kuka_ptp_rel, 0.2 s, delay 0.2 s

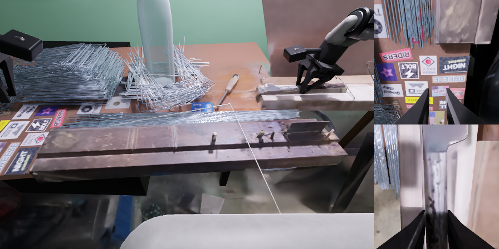R joints -81 57 -74 -78 17 6 -77, 526 -289 48, -1 21 -98, 100 3 -1, 24. L joints -103 93 -84 -104 10 6 -88, 352 402 155, 1 -1 -100, -100 -6 -1, 18. Torso joints 699. Base. Camera 64 59 369, 70 -1 -72, -1 -100 0

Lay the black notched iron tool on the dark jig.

R: PTP_REL {A1 -1.57, A2 0.56, A3 -0.82, A4 -0.98, A5 0.72, A6 0.72, A7 -1.89}
R: GRIP(0.0)
L: GRIP(19.5)
SET_base({forward 0.3, left 0.2, turn_left 0.00})
